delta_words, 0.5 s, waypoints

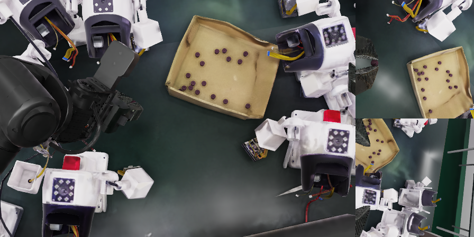R 334 640 267, -35 58 74, 90 -1 44, 95. L -101 811 211, 26 92 30, 80 -3 -59, 11. Camera 996, 0 98 22, 100 0 0

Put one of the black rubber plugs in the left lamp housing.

L left 116 up 70 near 78 tipnear 3 cw 3 tipleft 4 close 5
